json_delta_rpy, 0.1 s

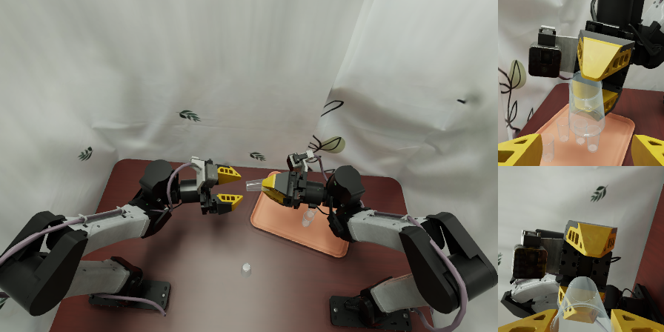R 234 -23 229, 8 100 3, 18 2 -98, 30. L 223 49 227, 18 -98 -1, -98 -18 1, 52. Camera -138 4 871, 55 3 -83, 8 -100 2

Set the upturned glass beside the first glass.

{"right": {"grip": 0.30}, "left": {"position": {"x": 0.9, "y": -5.9, "z": 1.5}, "rotation": {"roll": -0.1, "pitch": -0.1, "yaw": -0.1}}}
